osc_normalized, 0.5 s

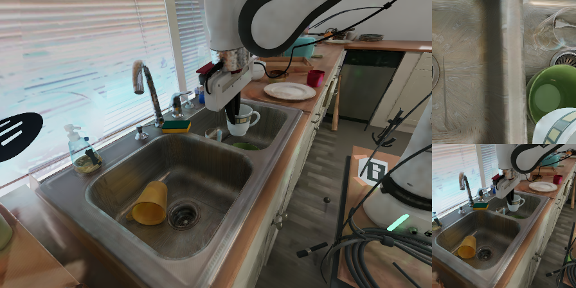R 485 107 112, 0 -14 -99, -2 -99 14, 6. Camera 252 562 381, 45 -68 -58, -85 -53 -4

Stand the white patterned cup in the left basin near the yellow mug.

[0.030, 0.465, -0.011, 0.004, -0.006, 0.151, 1.00]
